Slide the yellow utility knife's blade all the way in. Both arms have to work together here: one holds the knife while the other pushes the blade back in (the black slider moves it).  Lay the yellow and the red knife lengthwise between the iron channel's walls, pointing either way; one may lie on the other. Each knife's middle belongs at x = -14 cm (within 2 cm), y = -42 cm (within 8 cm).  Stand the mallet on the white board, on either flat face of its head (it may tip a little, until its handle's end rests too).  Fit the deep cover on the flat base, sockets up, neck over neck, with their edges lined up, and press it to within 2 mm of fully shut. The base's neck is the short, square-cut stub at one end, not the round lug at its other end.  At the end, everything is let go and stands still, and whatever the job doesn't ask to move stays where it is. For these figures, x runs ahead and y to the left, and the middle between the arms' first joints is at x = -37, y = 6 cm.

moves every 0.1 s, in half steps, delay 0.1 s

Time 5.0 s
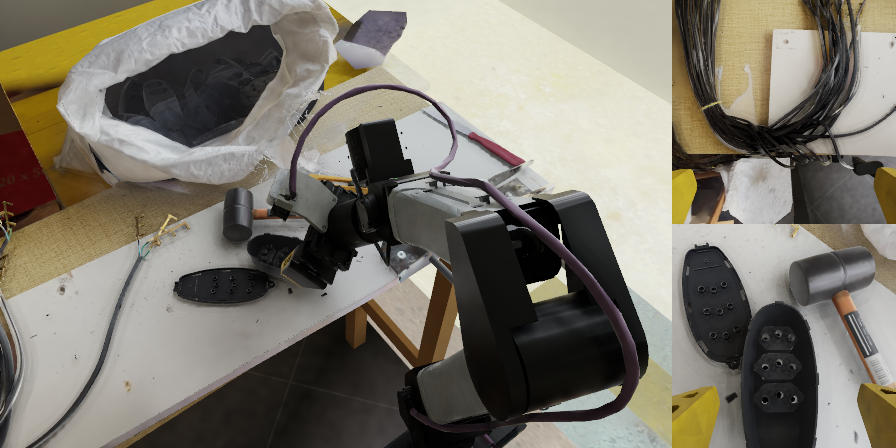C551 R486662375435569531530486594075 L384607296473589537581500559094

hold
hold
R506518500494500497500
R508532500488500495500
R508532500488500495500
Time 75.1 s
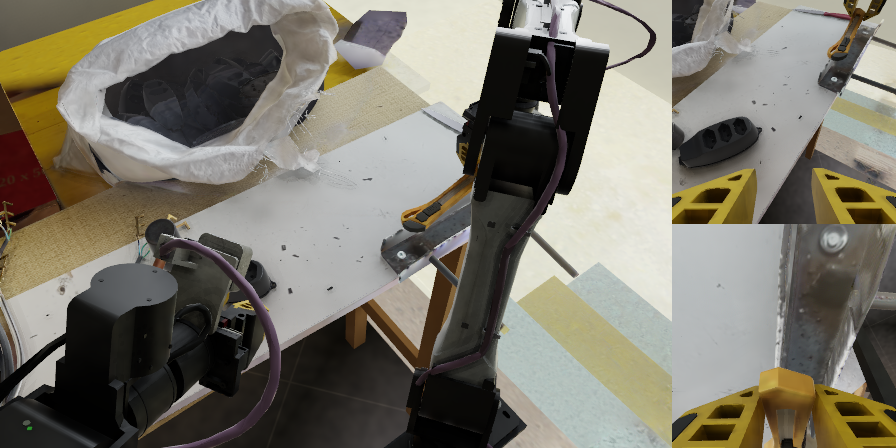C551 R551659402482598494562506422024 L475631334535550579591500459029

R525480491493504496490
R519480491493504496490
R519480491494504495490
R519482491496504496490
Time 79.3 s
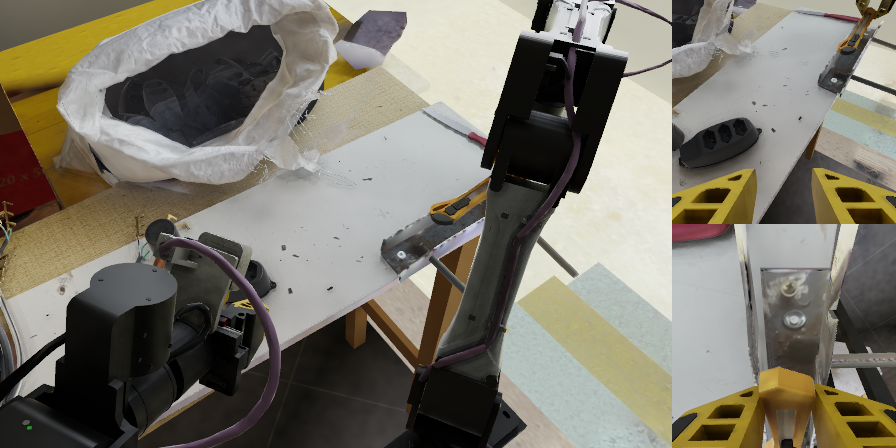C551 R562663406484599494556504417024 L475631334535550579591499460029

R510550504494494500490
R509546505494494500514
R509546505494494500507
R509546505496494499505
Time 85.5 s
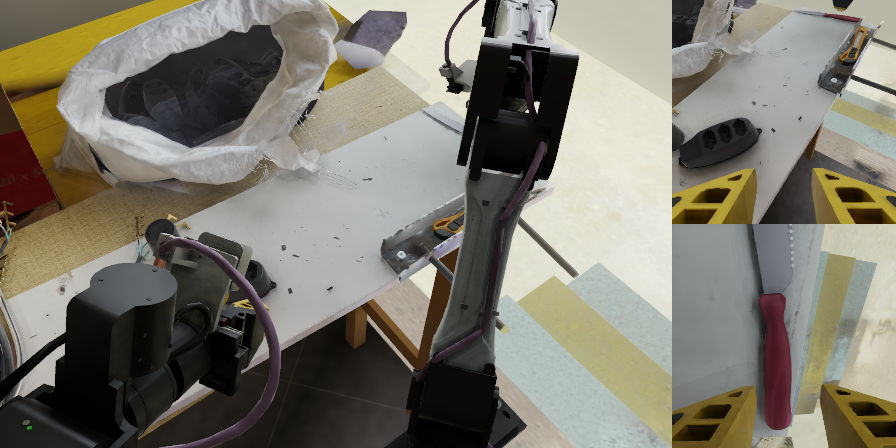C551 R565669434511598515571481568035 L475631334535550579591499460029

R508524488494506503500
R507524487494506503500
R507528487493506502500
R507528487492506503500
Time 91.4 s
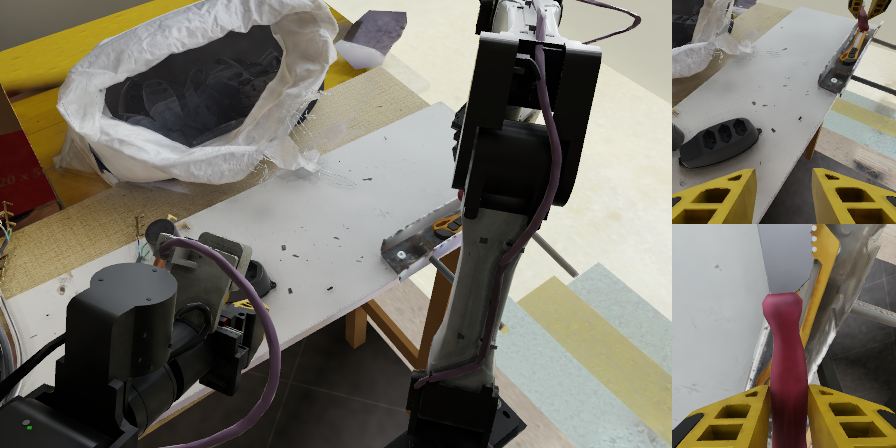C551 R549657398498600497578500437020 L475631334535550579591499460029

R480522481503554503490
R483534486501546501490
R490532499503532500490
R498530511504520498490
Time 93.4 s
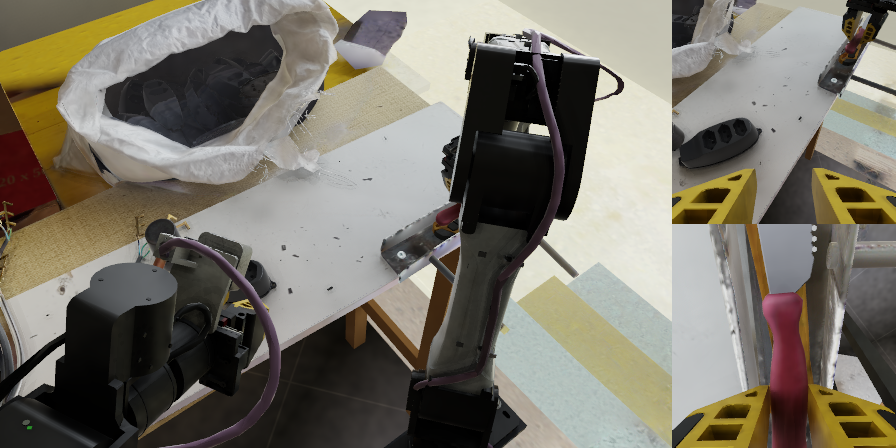C551 R546667394495600501555503416020 L475631334535550579591499460029

R500510500
hold
hold
hold
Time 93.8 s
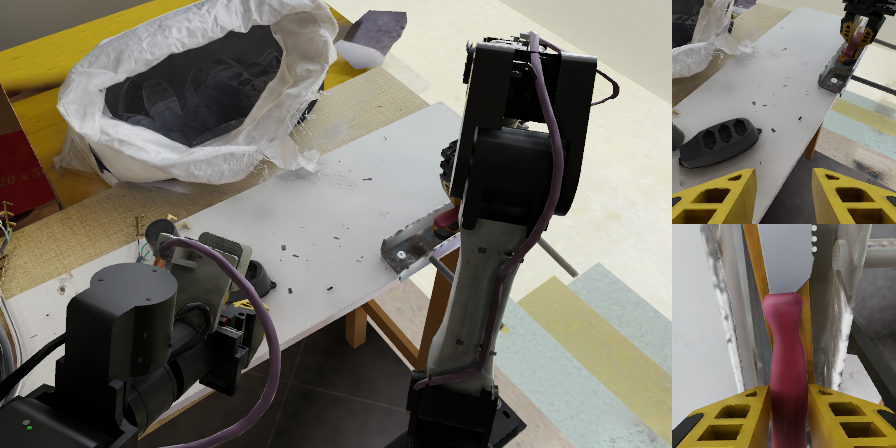C551 R546669394495600500554503416020 L475631334535550579591499460029

R501500499499500499514
R501500499499500499508
R501500499499500499506
hold
hold
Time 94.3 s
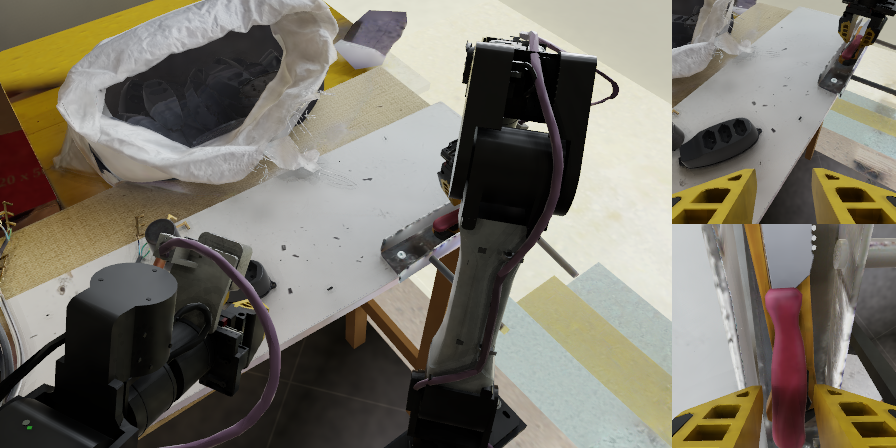C551 R546669394495600500554503416027 L475631334535550579591499460029

hold
hold
hold
hold
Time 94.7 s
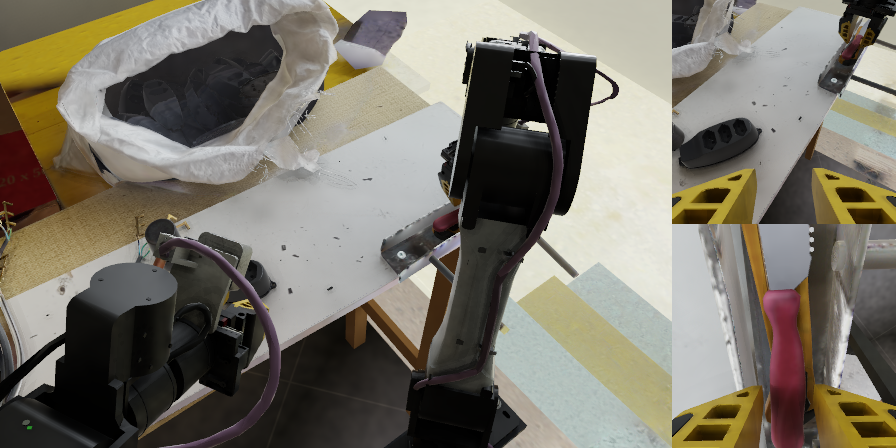C551 R546669394495600499554502416027 L475631334535550579591499460029

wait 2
R499460501513500498500
R499422501525500496500
R497388492538500492500
R495366482546500491500
R490372464545500490500
R490388452541500492500
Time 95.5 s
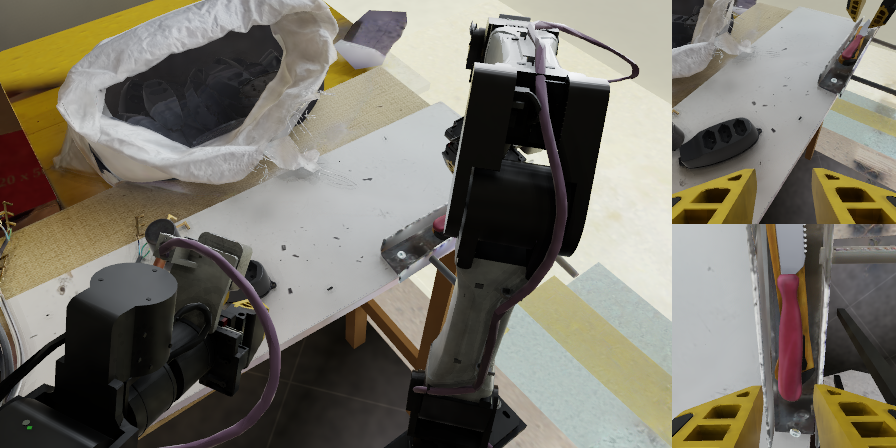C551 R546654393500599517555514418027 L475631334535550579591499460029

R492432462527500495500
R496466480515500498500
R500492497506500500500
hold
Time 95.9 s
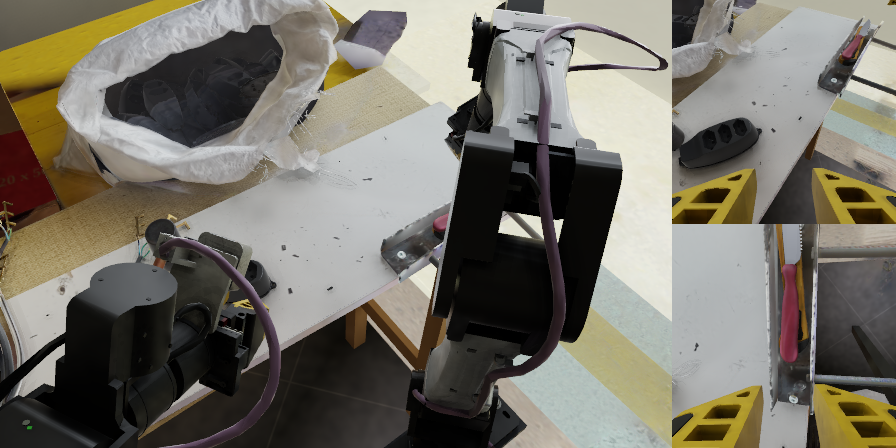C551 R544642387503596529555523420027 L475631334535550579591499460029

hold
hold
R502500504
R500498506
R502496507
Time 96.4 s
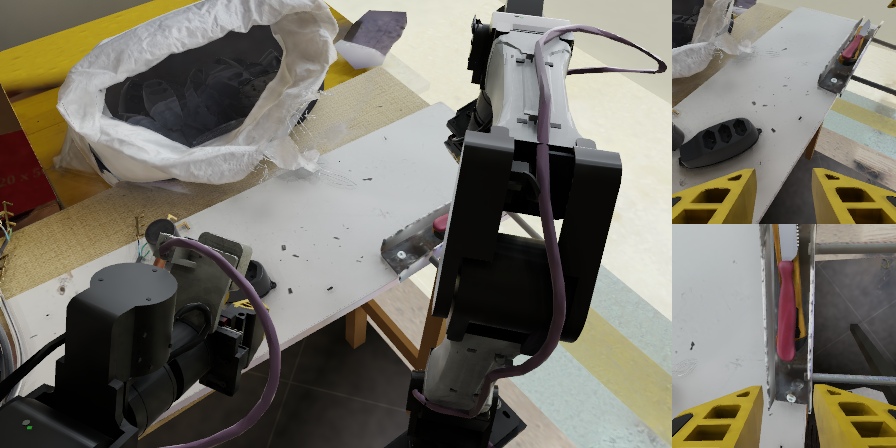C551 R544643386502596528555522420027 L475631334535550579591499460029

R500496506
R502496504
R497496503
hold
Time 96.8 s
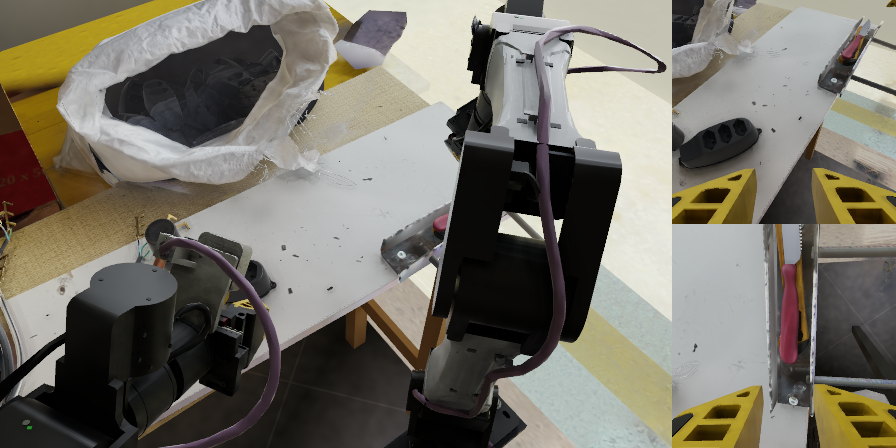C551 R544643387503595530555523420027 L475631334535550579591499460029

hold
hold
hold
hold
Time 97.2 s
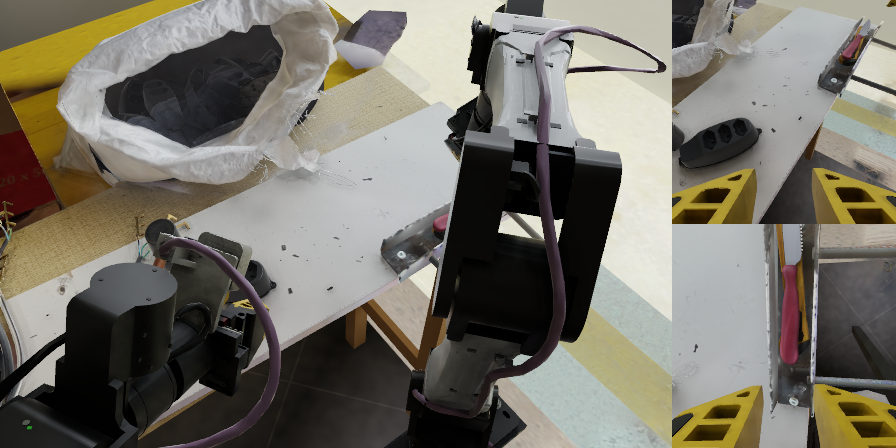C551 R544643387503595530555523420027 L475631334535550579591499460029

hold
hold
hold
hold
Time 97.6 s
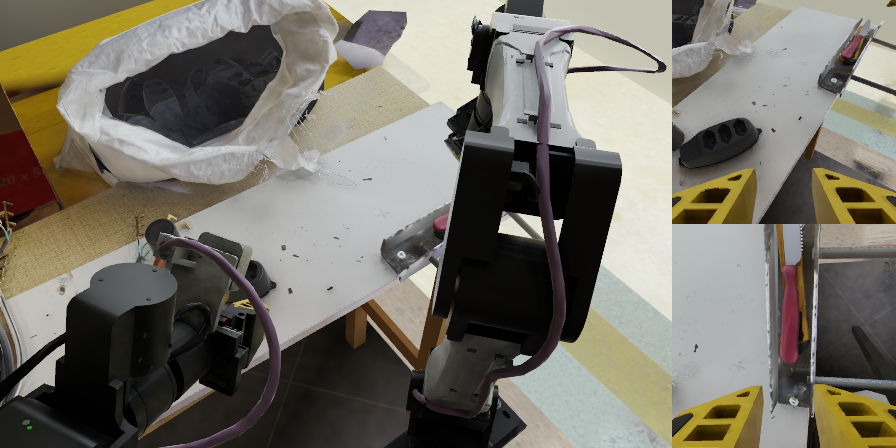C551 R544643387503595530555523420027 L475631334535550579591499460029

hold
hold
hold
hold
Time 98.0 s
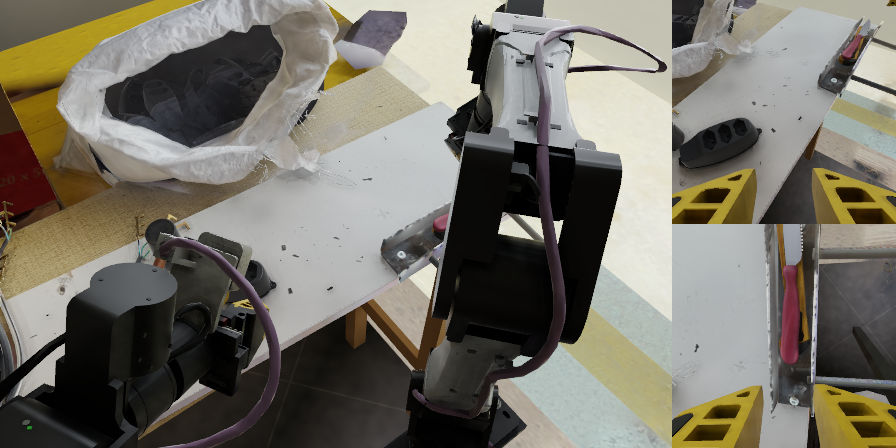C551 R544642387503595530555524420027 L475631334535550579591499460029

done
